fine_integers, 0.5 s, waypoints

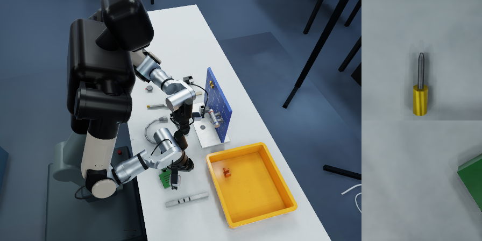R 214 -267 87, 21 2 -98, -90 41 -18, 36. L 269 -53 70, 1 0 -100, 9 -100 0, 36. Camera 92 -727 1114, 15 57 -81, 97 -26 0
21419,-26699,8729,-16132,24751,-1501,3557,26868,-5260,7017,-31340,-1481,-124,3622

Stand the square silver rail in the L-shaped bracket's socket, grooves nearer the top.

19408,-34466,9625,-5732,28075,-650,3610,26856,-5323,6972,-31351,-1527,-166,3673
